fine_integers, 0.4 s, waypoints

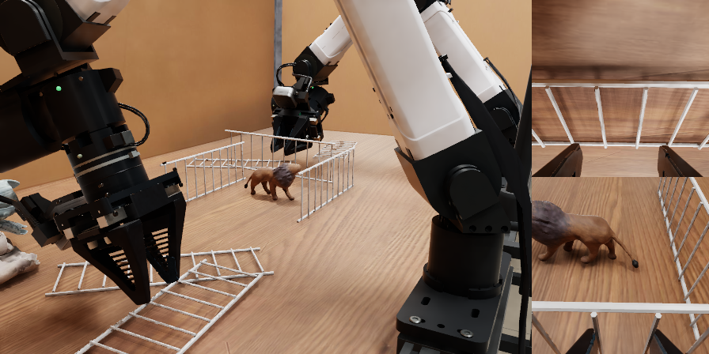R 393 -120 65, 0 89 -45, 100 1 2, 27. L 238 405 42, -38 -5 -92, 9 -100 2, 41. Camera -53 709 243, 49 -84 -24, -87 -50 0
39322,-12046,6466,-15300,-15630,-9680,2734,23771,40488,4227,30417,1373,-6102,4088

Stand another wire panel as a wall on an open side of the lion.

38325,-11368,5634,-15354,-15409,-9398,1424,23801,40404,3036,30440,1538,-6147,4172
